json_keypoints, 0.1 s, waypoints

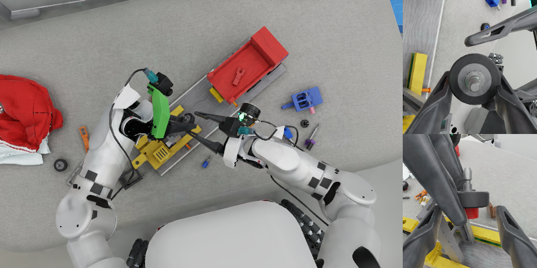R 303 -11 155, 59 79 -19, 77 -62 -16, 40. L 311 8 154, -11 -76 -64, -58 -48 66, 29. Camera 204 9 1023, 9 -3 -100, -22 -97 1
{"right": {"points": [232.4, -105.0, 177.4, 280.0, 7.8, 159.8, 326.4, -29.2, 150.4]}, "left": {"points": [324.4, 99.0, 230.3, 297.0, -4.0, 169.9, 325.5, 19.5, 137.2]}}

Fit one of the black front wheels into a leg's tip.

{"right": {"points": [235.3, -101.8, 176.0, 281.8, 11.6, 158.4, 329.3, -25.9, 148.9]}, "left": {"points": [324.7, 99.4, 230.1, 305.5, 3.3, 160.1, 317.1, 12.7, 146.8]}}
